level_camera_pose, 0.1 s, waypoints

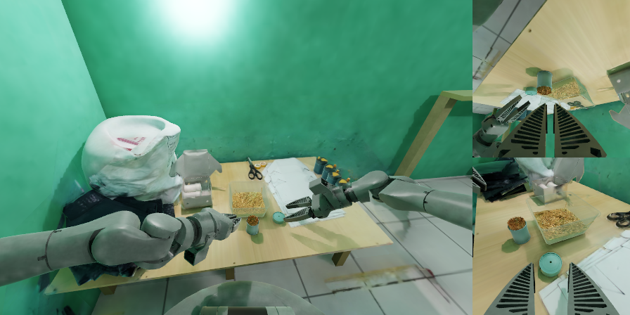R 220 624 546, -70 67 26, 35 0 94, 64. L 0 538 441, 46 60 65, -81 0 58, 12. Base. Camera 678, 0 54 84, 100 0 0
R555656387430567526535500594064 L500634360546560565419500558012 B500500500

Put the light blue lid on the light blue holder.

R554658386430567524532501595064 L500634360546560565418500558013 B500500501
